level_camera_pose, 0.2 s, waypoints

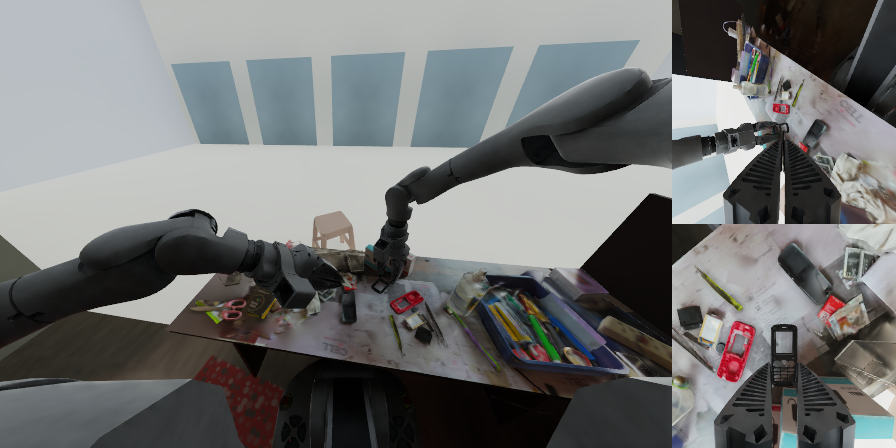R 186 566 506, 1 100 0, -72 1 69, 45. L 0 396 342, 64 68 36, -59 73 -34, 3. Base. Camera 608, -1 54 84, 100 2 0
R547641376501600500428501569045 L500599336564568536441573466003 B500500500

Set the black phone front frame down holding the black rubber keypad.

R547634377501600500429500570041 L501598336565567537442574467002
